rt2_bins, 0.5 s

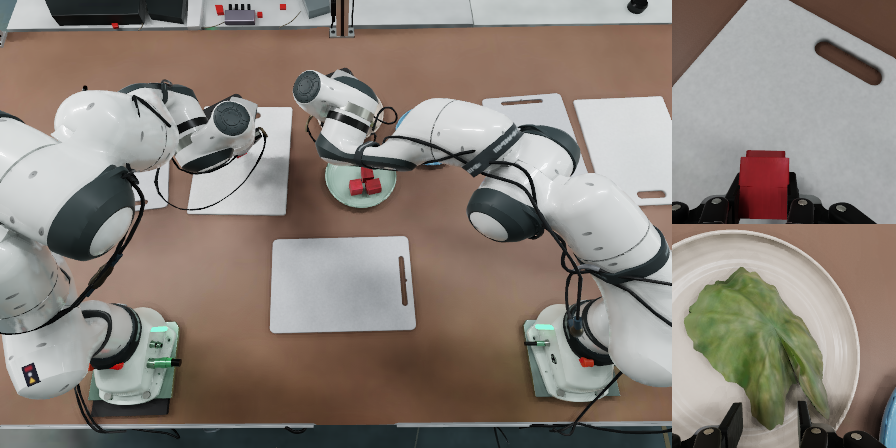R 595 -21 49, 35 -33 -88, 12 -91 39, 42. L 506 305 60, 35 20 -91, 51 -86 1, 32. Camera -92 26 1038, 36 1 -93, -1 -100 -1

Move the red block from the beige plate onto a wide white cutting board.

0 89 118 136 144 190 118 74 128 127 128 128 128 128 254
